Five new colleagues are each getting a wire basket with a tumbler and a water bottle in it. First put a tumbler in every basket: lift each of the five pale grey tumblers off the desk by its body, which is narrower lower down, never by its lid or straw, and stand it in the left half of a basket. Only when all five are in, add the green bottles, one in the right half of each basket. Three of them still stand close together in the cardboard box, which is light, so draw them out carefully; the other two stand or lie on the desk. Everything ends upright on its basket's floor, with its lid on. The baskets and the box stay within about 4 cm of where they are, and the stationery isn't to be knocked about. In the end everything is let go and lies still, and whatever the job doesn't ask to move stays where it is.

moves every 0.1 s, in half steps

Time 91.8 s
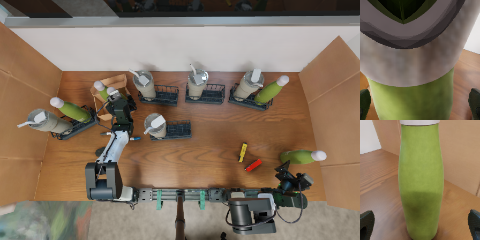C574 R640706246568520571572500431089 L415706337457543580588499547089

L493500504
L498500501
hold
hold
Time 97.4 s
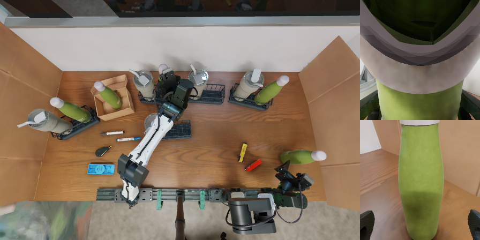C574 R640706246568520571572500431089 L481674349464537586591495540064

L499470489510492497490
L500470491510494497490
L500470491510494497490
L500470491510494497490
L500470491510494497490
L500470491510494497490
L500470491510494497490
L498472492508494498490
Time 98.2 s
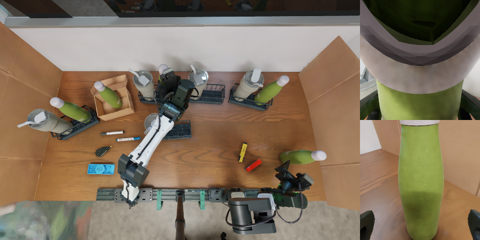C574 R640706246568520571572500431089 L481673349463535586591494542064

L497476495508496498490
L495476496506498499490
L497480495
L497482495
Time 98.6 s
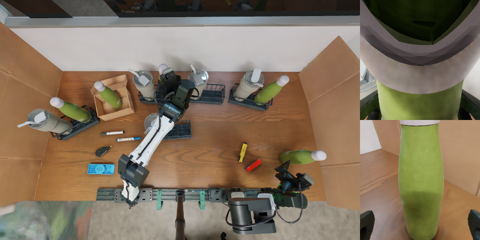C574 R640706246568520571572500431089 L481672349462534586590493542064

L497482495
L497484495
L499500498500498500490
L501518502496498502490
L503534505492498502490
L504548507489498506490
L506556511489500506490
L505552509489500506490
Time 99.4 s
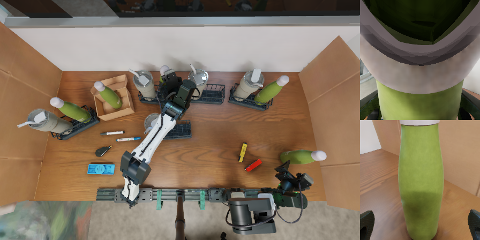C574 R640706246568520571572500431089 L482678350461537584590496543064

L504550507491500505490
L504550507491500505490
L504552507489500506490
L504556507489500506490
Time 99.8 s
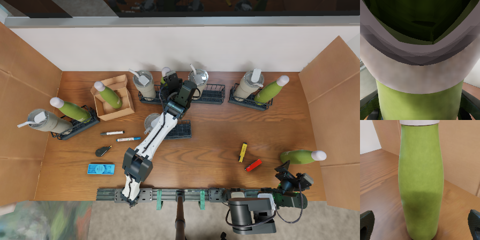C574 R640706246568520571572500431089 L482684351460539583590500543064

L504556507491500505490
L504550507491500505490
L503540505493500504490
L502540504493500504490
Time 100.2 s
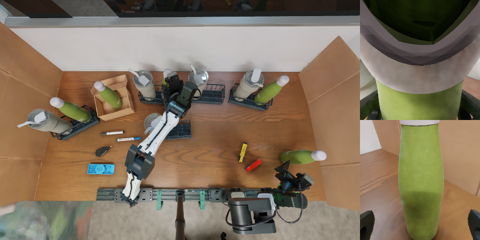C574 R640706246568520571572500431089 L483690352459541582590503543064

L502534504
L502532504
L501530502
L500534500493500504490
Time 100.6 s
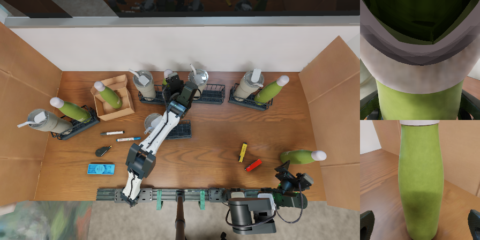C574 R640706246568520571572500431089 L484692353460541582590503543064

L499540498491500505490
L500544500491500505490
L499536498491500505490
L498528496493500504490
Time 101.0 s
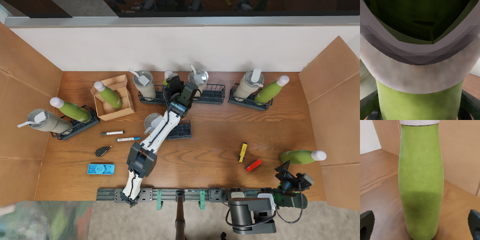C574 R640706246568520571572500431089 L484694353459542581590504543064

L498524496495500503490
L498524496495500503490
L498524496495500503490
L498524496495500503490
L498524496495500503490
L498524496495500503490
L498524496495500503490
L498524496495500503490
L498524496493500504490
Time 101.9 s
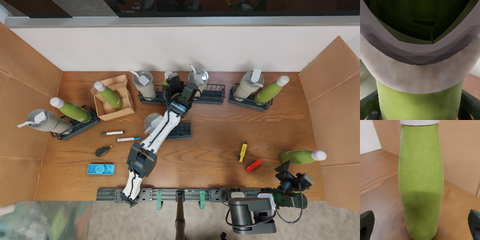C574 R640706246568520571572500431089 L484694353459541581590504544064

L498522496493500504490
L499522498492502502490
L499522498492502502490
L499522498493502504490
L499522498493502504490
L499522498493502504490
L499522498493502504490
L499522498493502504490
L499522498492502502490
L499522498494500501490
L499520498494502501490
L499520498495502503490
L501520497493502504490
L501520497492502502490
L502520499494502501490
